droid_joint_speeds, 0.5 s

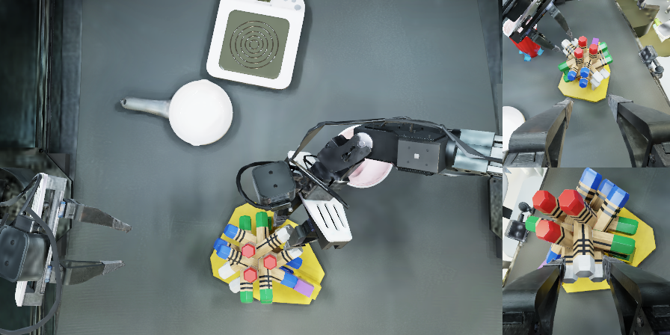R joints -14 9 24 65 49 -66, -44 -15 129, -58 50 -64, 82 33 -48, 36. L joints -12 -53 53 4 32 -5, -52 200 257, -16 -83 -53, -98 19 0, 35. Camera 7 -5 863, 7 6 -100, 0 -100 -6

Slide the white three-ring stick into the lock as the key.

[0.00, 0.00, 0.00, 0.00, -0.01, 0.01, 0.81, 0.00, 0.00, 0.00, 0.00, 0.00, 0.00, 0.42]
